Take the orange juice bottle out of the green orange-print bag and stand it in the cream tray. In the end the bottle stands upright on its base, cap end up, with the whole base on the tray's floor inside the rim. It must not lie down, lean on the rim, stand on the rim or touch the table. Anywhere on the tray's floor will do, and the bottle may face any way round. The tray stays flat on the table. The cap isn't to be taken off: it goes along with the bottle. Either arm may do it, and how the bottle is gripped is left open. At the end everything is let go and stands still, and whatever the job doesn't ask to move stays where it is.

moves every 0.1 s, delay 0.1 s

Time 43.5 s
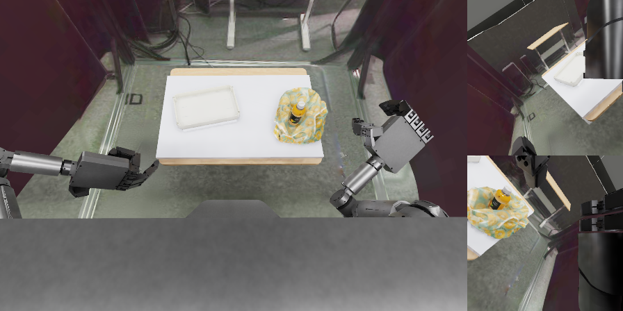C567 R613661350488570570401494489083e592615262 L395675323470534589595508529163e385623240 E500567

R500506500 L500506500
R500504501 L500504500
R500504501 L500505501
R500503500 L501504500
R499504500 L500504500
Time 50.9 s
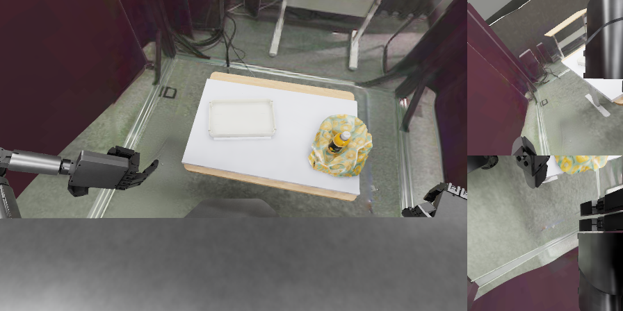C567 R651683277510599496402509485083e646599208 L395674323470534589595508529163e385623240 E500567

B518509521
B518509521
B518509522
B517509522
B517509522
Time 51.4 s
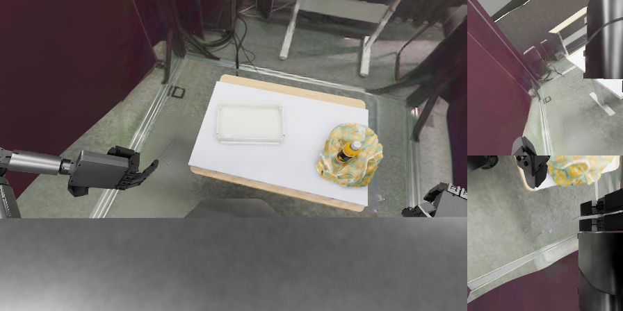C567 R651683277510599496402509485083e646599208 L395674323470534589595508529163e385623240 E500567

B517509522
B518509521
B518509521
B518509521
B518509522
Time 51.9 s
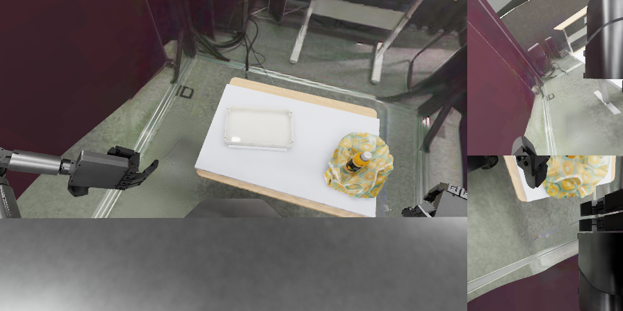C567 R651683277510599496402509485083e646599208 L395674323470534589595508529163e385623240 E500567

B518509522
B518509522
B517509522
B517509521
B517509521
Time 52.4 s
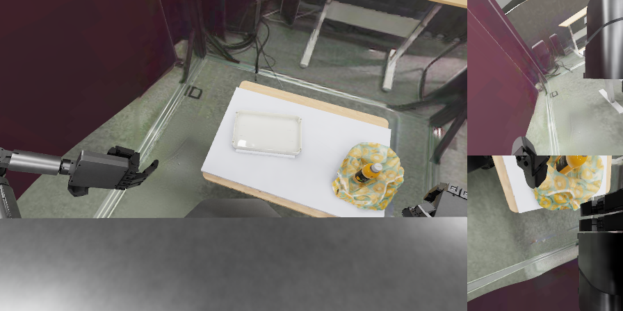C567 R651683277510599496402509485083e646599208 L395674323470534589595508529163e385623240 E500567

B518509521
B518509522
B518509522
B518509522
B518509522
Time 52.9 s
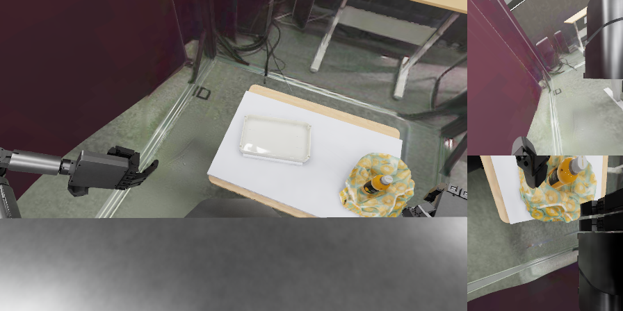C567 R651683277510599496402509485083e646599208 L395674323470534589595508529163e385623240 E500567

B518509521
B518509521
B518509521
B517509521
B517509522
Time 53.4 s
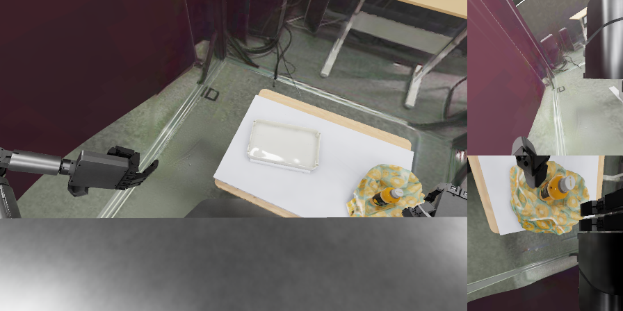C567 R651683277510599496402509485083e646599208 L395674323470534589595508529163e385623240 E500567

B517508522
B518508522
B518508522
B514507516
B509505510
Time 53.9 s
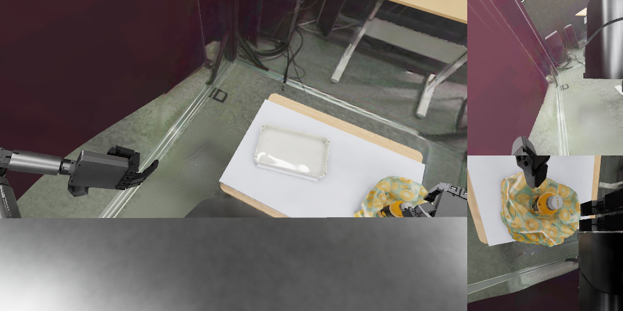C567 R651683277510599496402509485083e646599206 L395674323470534589595508529163e385623240 E500567

B505503506
hold
hold
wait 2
R504506501
R507510502
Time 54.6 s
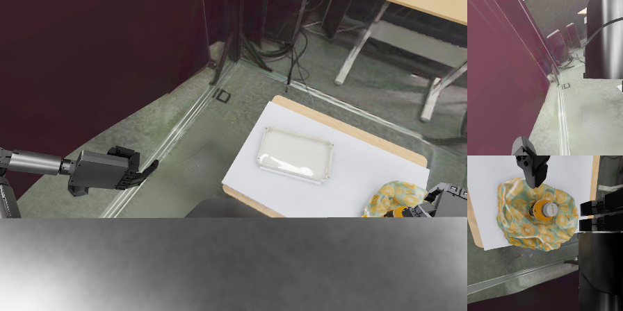C567 R652684277510599496402509485083e646599208 L395674323470534589595508529163e385623240 E500567

R508511503
R507511503
R507510503
R506509503
R505508502
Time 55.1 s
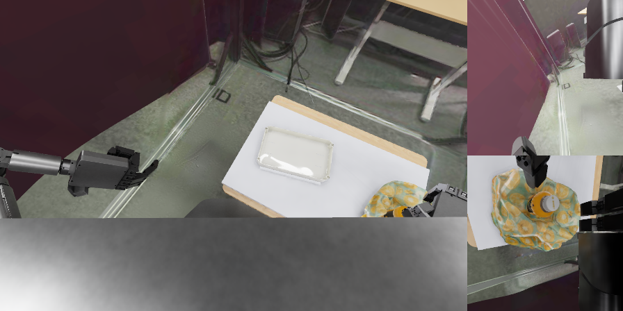C567 R655689278510599495402509485083e644601210 L395674323470534589595508529163e385623240 E500567

R504508502
R503505502
R501505501
R500507500
R500507500
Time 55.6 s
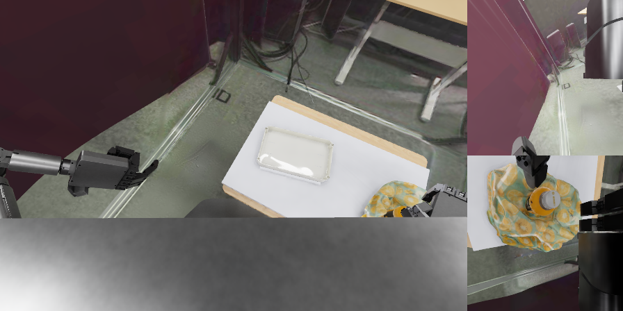C567 R657692279510599495402510485083e643603211 L395674323470534589595508529163e385623240 E500567

R500506500
R500505500
R500505500
R500505500
R500504500
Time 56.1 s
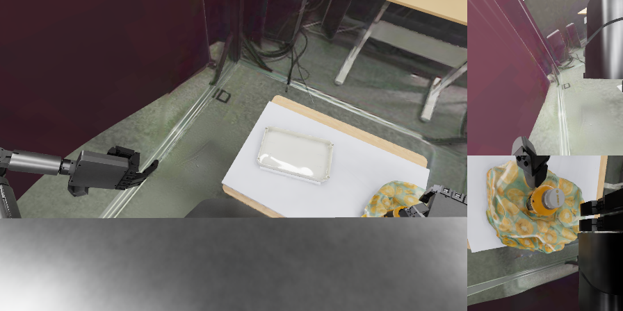C567 R657695279510599495402510485083e641605212 L395674323470534589595508529163e385623240 E500567

R500504500
R500503500
R499503500
R500503500
R500503501
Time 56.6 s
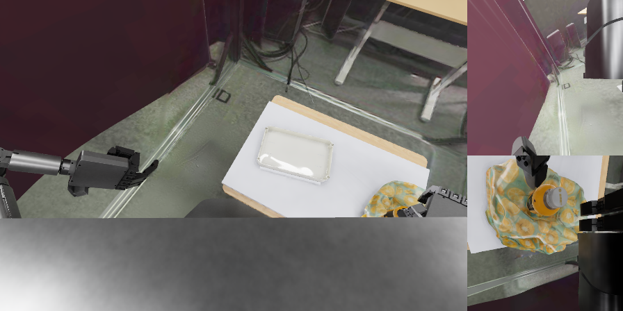C567 R657697279510599495402510485083e640606212 L395674323470534589595508529163e385623240 E500567

R500503500
R500502500
R500502500
R500503500
R500503500
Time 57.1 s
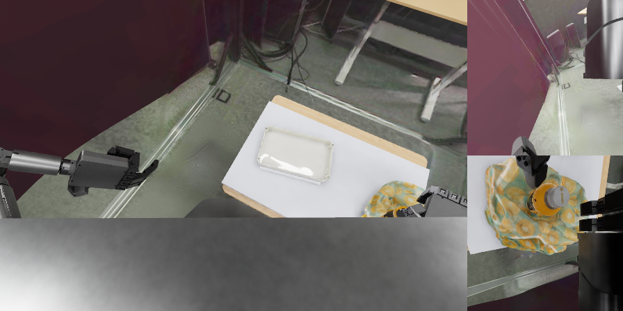C567 R657698279510599495402510485083e639607213 L395674323470534589595508529163e385623240 E500567

R500503500
R500503500
R499503501
hold
hold
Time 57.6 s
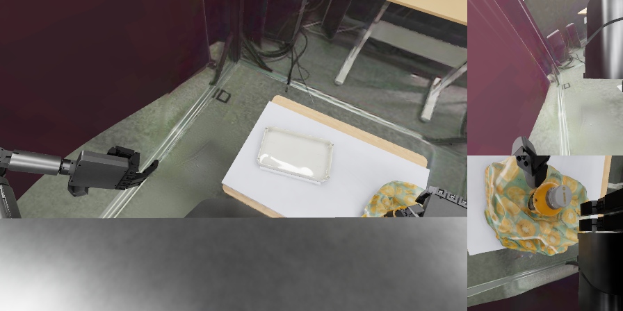C567 R657699279510599495402510485083e638608213 L395674323470534589595508529163e385623240 E500567

hold
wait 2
R500500500499500499460
R500500500499500500460
R500501500500500500465
R500501500500500499475
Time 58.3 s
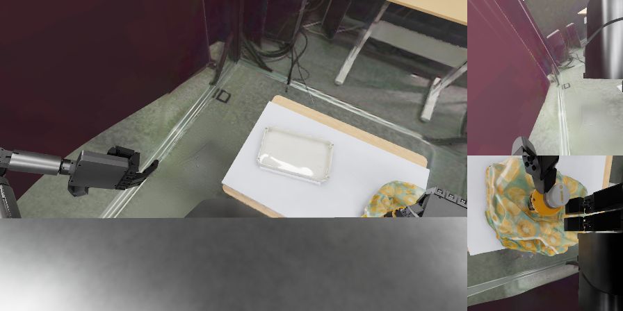C567 R657699279511599495402510484031e638608213 L395674323470534589595508529163e385623240 E500567

R500500500500500500490
hold
hold
hold
R500497499
R500494499
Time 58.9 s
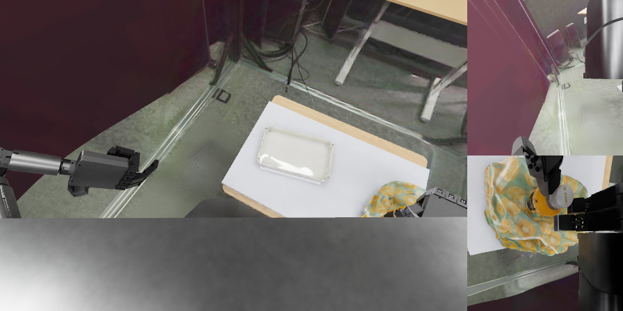C567 R657699279511599495402510484020e638608213 L395674323470534589595508529163e385623240 E500567

R500490500
R500488500
R500487501
R500486500
R500486500
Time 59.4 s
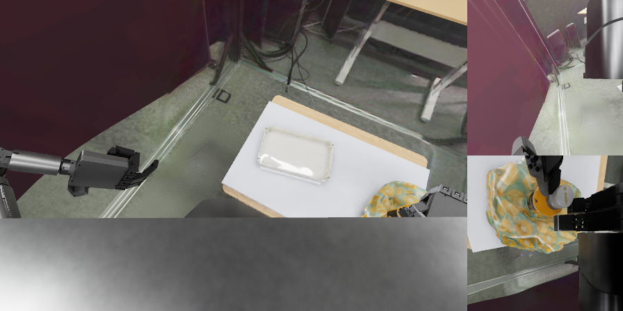C567 R656692279511599495402510484020e643604211 L395674323470534589595508529163e385623240 E500567

R501487500
R501487500
R500487500
R500486500
R500487500
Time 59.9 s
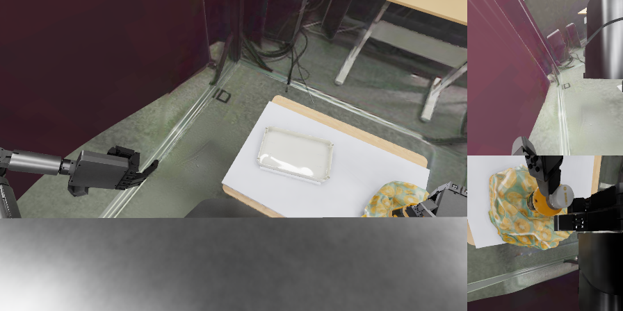C567 R657686279511599495402510484020e647599210 L395674323470534589595508529163e385623240 E500567

R500487500
R500487500
R500487500
R500486500
R500486500
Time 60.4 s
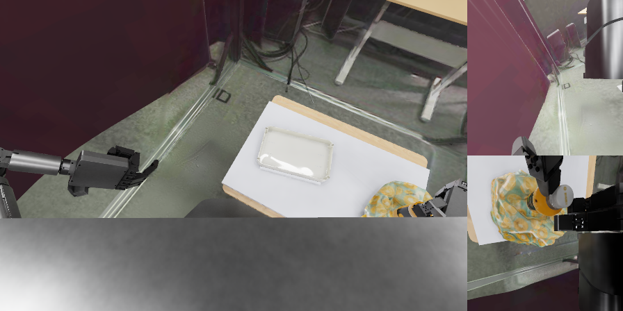C567 R656677279511599495402510484020e651594208 L395674323470534589595508529163e385623240 E500567

R500487500
R500487500
R500487500
R500492500
hold
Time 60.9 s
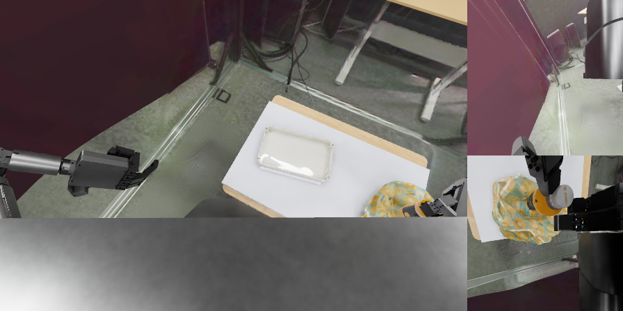C567 R656671279511599495402510484020e653590208 L395674323470534589595508529163e385623240 E500567

hold
hold
R496503505500499500500e499503502
R484508517499496502500e497509507
R468514533499492505500e495516513
R454516549499488506500e492522521
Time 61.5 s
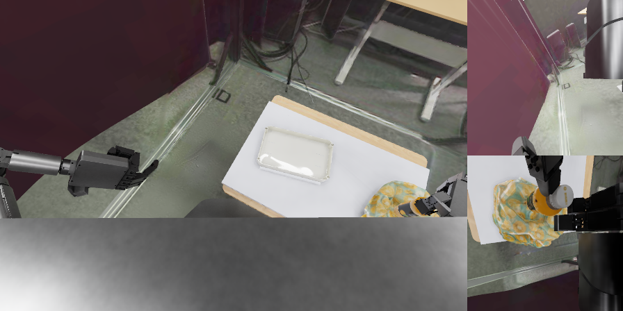C567 R652674284509599494402508480020e653592210 L395674323470534589595508529163e385623240 E500567

R442512562500484506500e490525529
R431505569501481505500e488525535
R425497574501478503500e487524541
R424488572502477501500e487519544
R428480566504477499500e487514545
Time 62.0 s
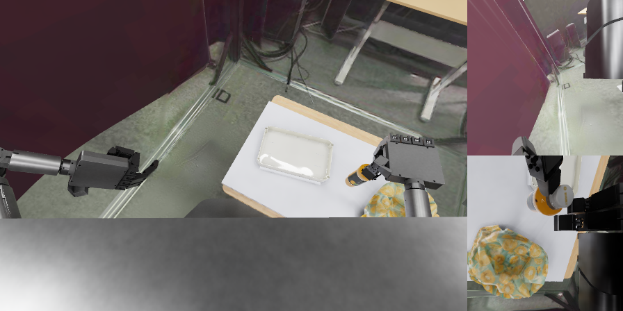C567 R612677321504600494418500443020e646604229 L395675323470534589595508529163e385623240 E500567

R435475558505478497500e488508542
R446476546504481495500e490504536
R461479533504486496500e492501528
R477486519503492498500e496500516
R492495507501497499500e498500506
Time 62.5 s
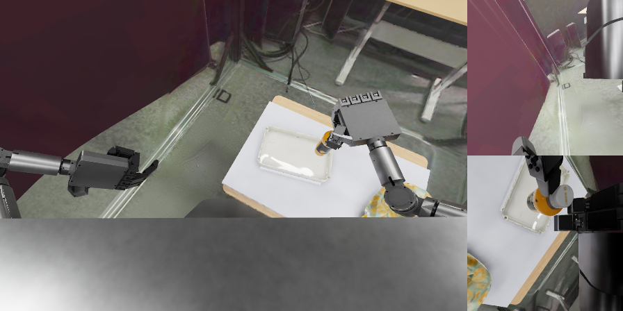C567 R586666342511599503439509421020e641608245 L395675323470534589595508529163e385623240 E500567

hold
hold
hold
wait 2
R500506500
R500512499
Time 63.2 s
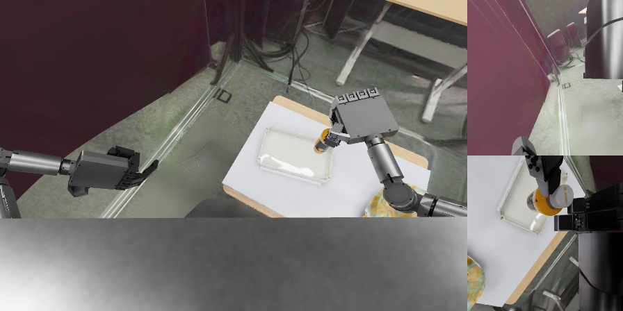C567 R586666343511599503440509421020e640608247 L395675323470534589595508529163e385623240 E500567

R501514499
R501514500
R500514500
R500515500
R500514500
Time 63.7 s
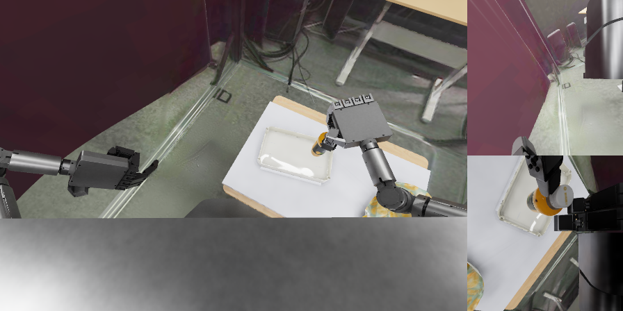C567 R586674342511599503440509421020e638609248 L395675323470534589595508529163e385623240 E500567

R501510500
R501510500
R500513500
R500514500
R500514500
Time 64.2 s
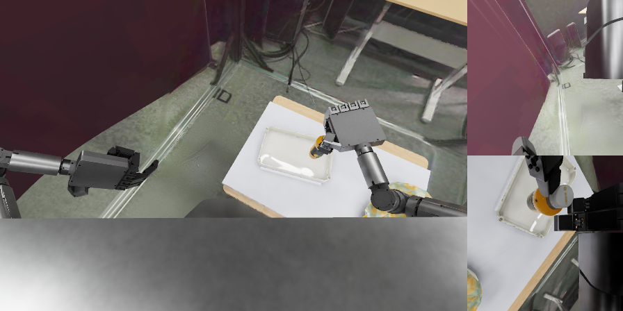C567 R586680342511599503440509421020e635610249 L395675323470534589595508529163e385623240 E500567

R501514500
R501514500
R500513500
R500510500
R500509500
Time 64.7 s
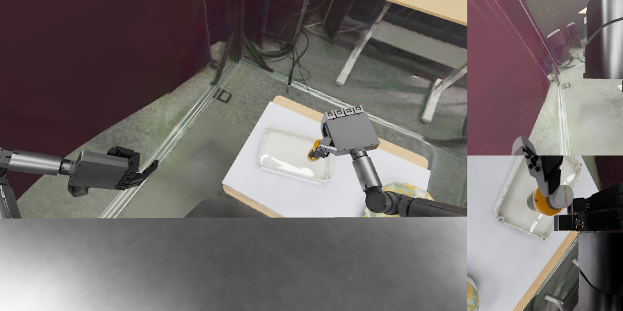C567 R586687342511599503440509421020e631612251 L395675323470534589595508529163e385623240 E500567

R500510499
R500509499
R500508500
R500508500
R500507500
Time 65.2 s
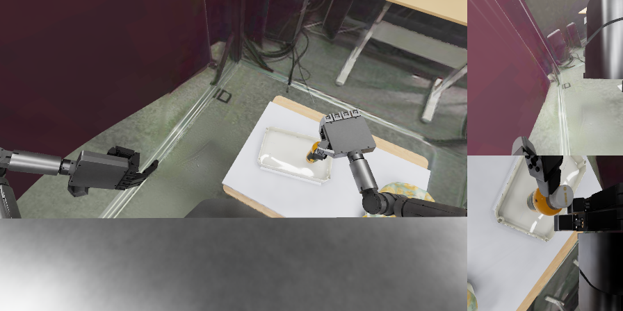C567 R586692342511599503440509421020e627613252 L395675323470534589595508529163e385623240 E500567

R500506500
R500505500
R501505500
R500505500
R500504500
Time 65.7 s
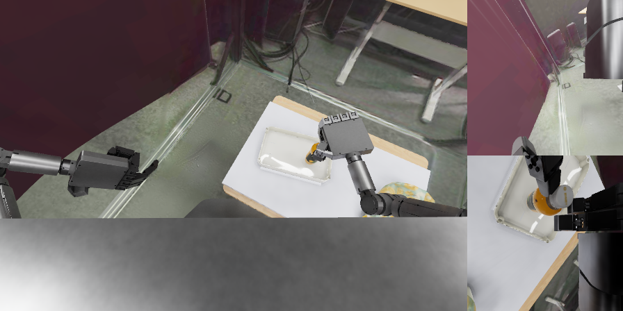C567 R586695342511599503439509421020e625614253 L395675323470534589595508529163e385623240 E500567

R500504500
R501503500
R501503500
R500503500
R500503500
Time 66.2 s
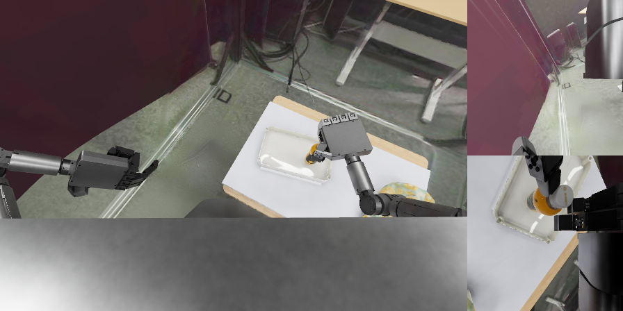C567 R586697342511599503440509421020e623614253 L395675323470534589595508529163e385623240 E500567

R500503500
R500502500
R500502500
R500503500
R500503500
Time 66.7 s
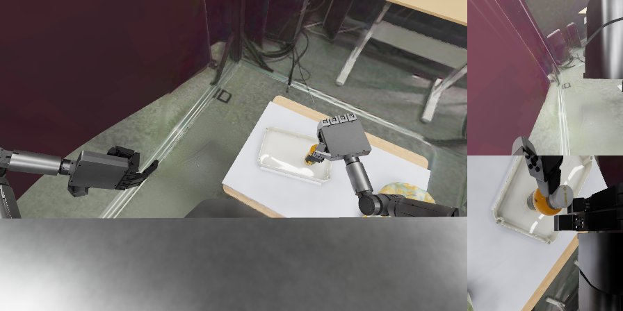C567 R586698342511599503439509421020e622615253 L395675323470534589595508529163e385623240 E500567

R500502500
R501502500
R500503500
R500502500
hold
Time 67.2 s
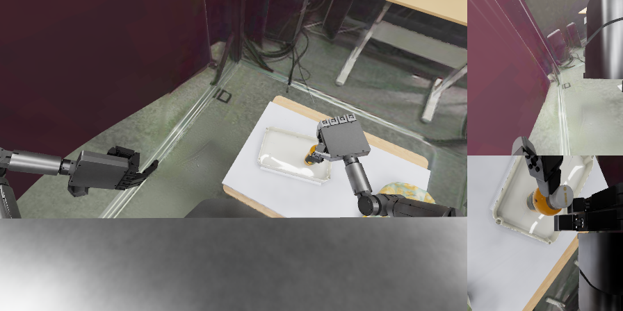C567 R586699342511599503439509421020e620615254 L395675323470534589595508529163e385623240 E500567

hold
hold
hold
R501501499500500500540
R500501499500500500540
R500500500500500500540
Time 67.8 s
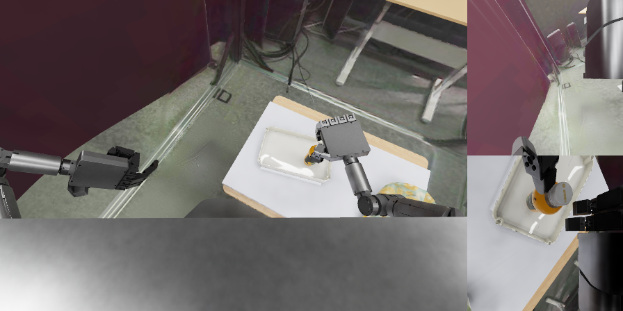C567 R586699342511599503439509421053e620615254 L395675323470534589595508529163e385623240 E500567

R501500500500500500538
R501501500500500500519
hold
hold
hold
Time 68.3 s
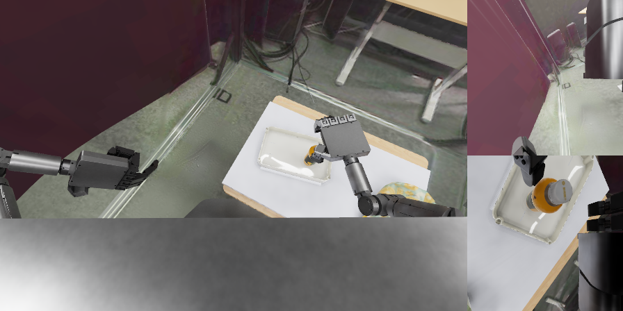C567 R586699342511599503439509421098e621615254 L395675323470534589595508529163e385623240 E500567

hold
R500494500
R500488500
R499487499
R500487500
R501486500
R501487500
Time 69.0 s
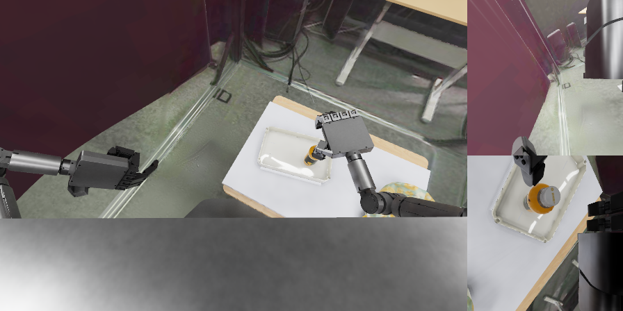C567 R586692343511599504440510421098e626613253 L395675323470534589595508529163e385623240 E500567

R500487500
R500487500
R501487498
R501487496
R501488495
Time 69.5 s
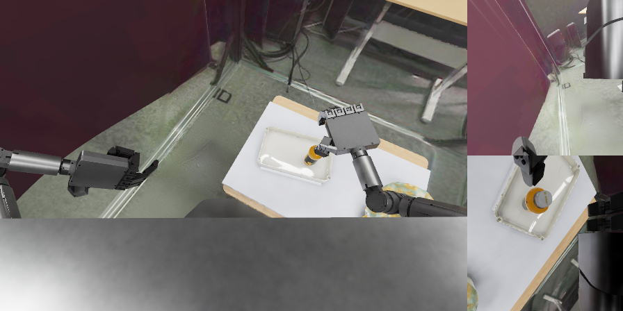C567 R586685343511599504440510421098e632611251 L395675323470534589595508529163e385623240 E500567

R501488495
R501488495
R501489495
R501494497
hold
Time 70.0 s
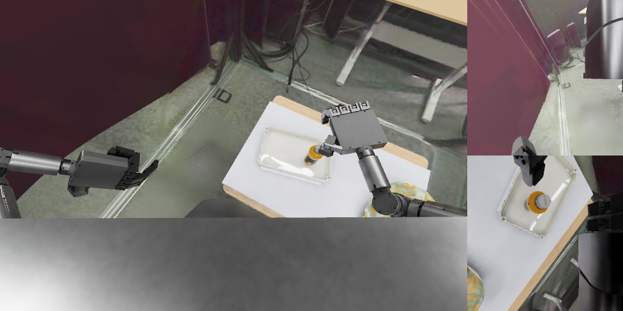C567 R586678340511599504440510421098e636610248 L395675323470534589595508529163e385623240 E500567

hold
hold
hold
hold
hold
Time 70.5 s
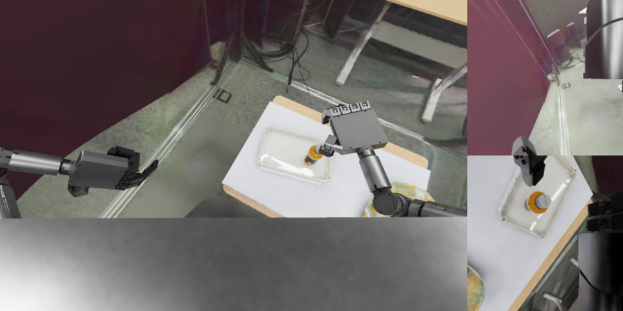C567 R586678340511599504440510421098e637610247 L395675323470534589595508529163e385623240 E500567

hold
hold
hold
hold
hold
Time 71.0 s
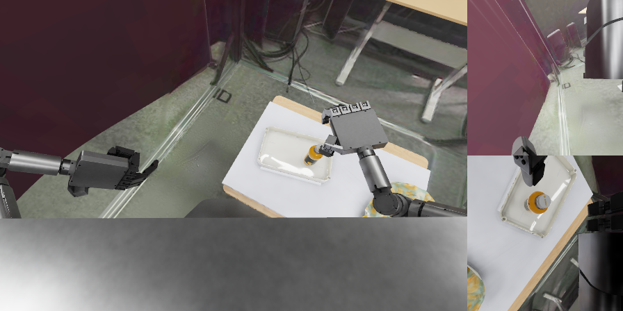C567 R586678340511599504440510421098e637610247 L395675323470534589595508529163e385623240 E500567

hold
hold
hold
hold
hold
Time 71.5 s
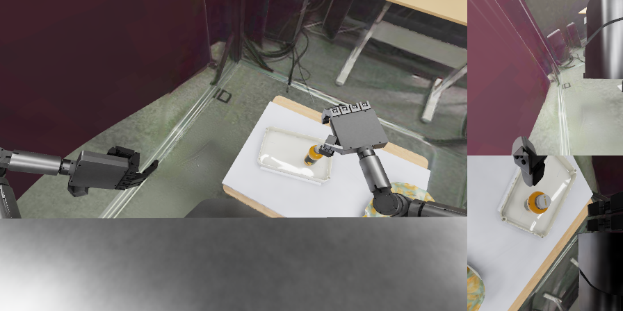C567 R586678340511599504440510421098e637610247 L395675323470534589595508529163e385623240 E500567

done
